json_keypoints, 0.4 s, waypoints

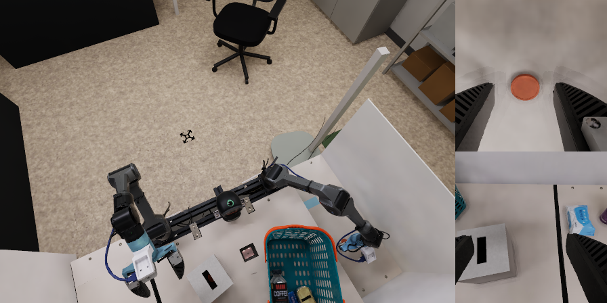R 210 -274 491, 78 4 -62, 4 -100 -1, 93. L 411 518 29, -2 -1 -100, 0 -100 1, 59. Camera 247 -72 1352, -38 18 -91, 43 90 0
{"right": {"points": [115.9, -278.3, 565.5, 207.3, -217.2, 491.3, 211.9, -330.5, 490.3]}, "left": {"points": [413.4, 518.8, 148.5, 411.5, 478.6, 28.8, 411.3, 557.2, 28.3]}}

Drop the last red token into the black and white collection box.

{"right": {"points": [115.8, -278.1, 565.5, 207.4, -217.2, 491.2, 211.9, -330.5, 490.4]}, "left": {"points": [411.1, 515.8, 129.6, 408.2, 474.2, 10.2, 408.1, 553.7, 9.0]}}
